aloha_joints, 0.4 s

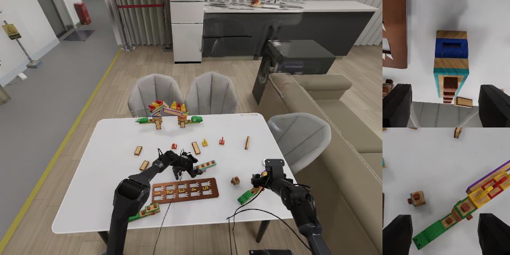R joints -3 55 -46 0 43 0, 270 -304 232, 67 -3 -75, -5 -100 0, 60. L joints -24 127 -91 -56 40 -94, 430 -38 68, 20 -67 -71, 95 30 -1, 62. Camera -68 23 907, 69 -3 -72, -5 -100 0
[-0.421, 2.220, -1.591, -0.985, 0.694, -1.636, 0.77, -0.059, 0.958, -0.795, 0.006, 0.751, -0.003, 0.75]

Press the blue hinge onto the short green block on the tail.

[-0.446, 2.283, -1.610, -1.037, 0.634, -1.590, 0.76, -0.059, 0.958, -0.795, 0.006, 0.751, -0.003, 0.76]
